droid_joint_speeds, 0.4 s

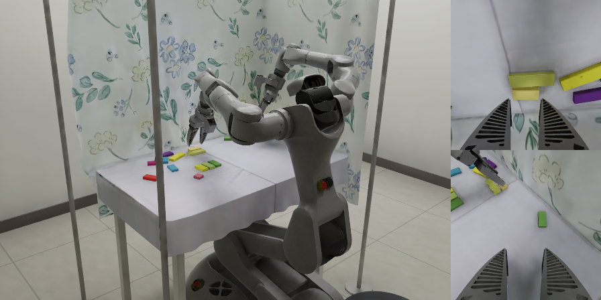R joints 48 -65 -112 -80 42 -50 68, 604 -367 131, 28 32 -91, 76 -65 0, 70. L joints -33 -15 129 -21 12 -53 -39, 715 -73 46, 47 -7 -88, 15 99 0, 57. Camera -963 1163 765, 72 -61 -34, -65 -76 0

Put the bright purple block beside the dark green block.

[0.00, 0.00, 0.00, 0.00, 0.00, 0.00, 0.00, 0.41, -0.44, 0.79, 0.09, -1.35, 0.83, 0.37, 0.94, 0.52]
